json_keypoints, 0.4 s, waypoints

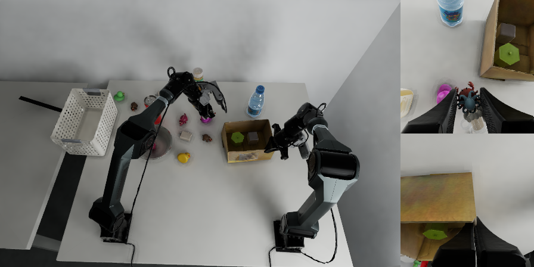R 287 -244 92, -7 42 -90, -99 -12 3, 3. L 438 -14 121, 7 -50 -87, -95 -31 10, 35. Camera -167 -8 939, 52 3 -85, 5 -100 -1
{"right": {"points": [296.1, -295.3, 200.3, 298.9, -242.9, 91.7, 275.6, -245.7, 92.3]}, "left": {"points": [428.7, 46.0, 225.1, 411.5, -22.0, 123.9, 463.7, -5.0, 118.6]}}

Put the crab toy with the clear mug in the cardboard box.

{"right": {"points": [295.2, -295.2, 200.7, 295.0, -242.5, 92.4, 275.2, -244.9, 93.1]}, "left": {"points": [410.8, 15.1, 237.0, 408.6, -50.4, 135.9, 428.0, -45.7, 134.4]}}
